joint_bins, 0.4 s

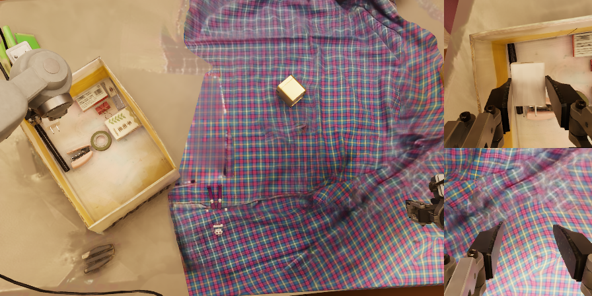R joints 20 -9 -97 123 94 -26 25, 283 -375 151, 30 3 -95, 8 -100 0, 52. L joints -15 -36 79 -86 -149 16 -65, 477 396 132, 5 26 -96, 52 -83 -20, 32. Camera 146 28 1238, 23 0 -97, -1 -100 0

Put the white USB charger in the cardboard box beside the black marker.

128 128 128 128 128 128 128 131 151 115 116 161 134 130 138 51
